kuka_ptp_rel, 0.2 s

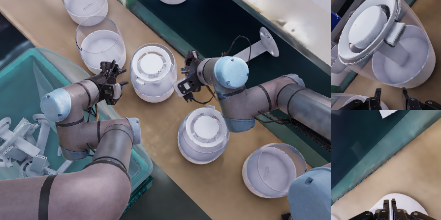R joints 99 -72 122 -170 -82 -76, 571 -6 101, 47 23 -85, -88 11 -46, 6. L joints 83 -65 124 -186 -120 -90, 597 198 97, 46 -55 -69, -80 9 -60, 36. Camera 148 156 1066, 30 -7 -95, -22 -98 0

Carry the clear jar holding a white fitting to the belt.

R: PTP_REL {A1 0.16, A2 0.31, A3 0.01, A4 -0.34, A5 -0.08, A6 0.14}
R: GRIP(5.5)
L: PTP_REL {A1 -0.19, A2 0.30, A3 0.10, A4 -0.48, A5 0.11, A6 -0.17}
L: GRIP(36.0)
